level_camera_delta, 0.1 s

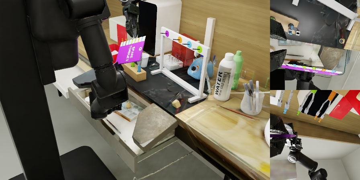R -97 587 1240, 8 -57 82, -72 -60 -35, 7. L -15 478 1356, 8 84 -53, -65 -36 -67, 21. Camera 737, -1 52 85, 100 1 0

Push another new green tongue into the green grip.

R500500500500500500493 L504486486481504500505
